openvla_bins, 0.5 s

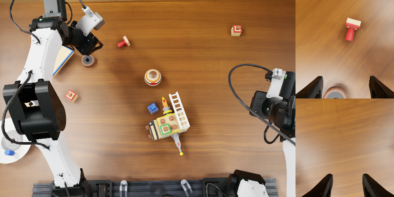R 331 8 735, 9 -17 98, 98 21 -5, 35. L -186 -203 885, 45 -9 89, 67 69 -26, 52. Camera 903, 0 -31 -95

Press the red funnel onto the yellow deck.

136 130 126 132 132 132 94 151 119 158 136 142 153 139
